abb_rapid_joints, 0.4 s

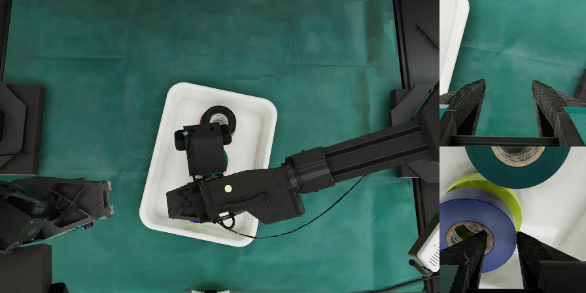R joints 16 31 -7 0 64 98, -138 -3 51, -1 3 -100, 15 -99 -3, 24. L joints -30 -9 20 1 78 51, -148 199 195, 0 -1 -100, -16 99 -1, 37. Camera -137 3 676, 16 -3 -99, 1 -100 3
T_ROB_R: MoveAbsJ [16.2,31.4,-7.1,0.0,63.8,97.9], vmax, fine, tool0;
T_ROB_R: g_MoveTo 23.6;
T_ROB_L: MoveAbsJ [-29.8,-9.3,20.0,0.8,78.3,50.9], vmax, fine, tool0;
T_ROB_L: g_MoveTo 37.4;

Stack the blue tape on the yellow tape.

T_ROB_R: MoveAbsJ [16.4,32.3,-6.4,-0.3,63.7,98.1], vmax, fine, tool0;
T_ROB_R: g_MoveTo 38.2;
T_ROB_L: g_MoveTo 38.1;
